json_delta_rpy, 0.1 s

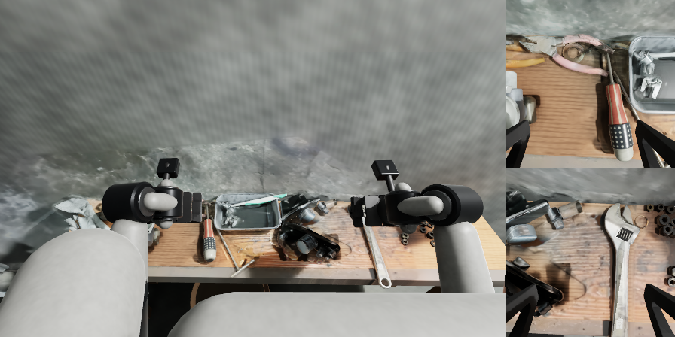R 418 -222 155, 53 3 -85, 3 -100 -1, 89. L 427 251 156, 54 2 -84, 4 -100 0, 89. Base. Camera 64 60 671, 70 1 -71, 0 -100 -1

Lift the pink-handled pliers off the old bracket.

{"left": {"position": {"x": 3.7, "y": 3.1, "z": -2.9}, "rotation": {"roll": 0.9, "pitch": 0.3, "yaw": -3.3}, "grip": 0.51}}
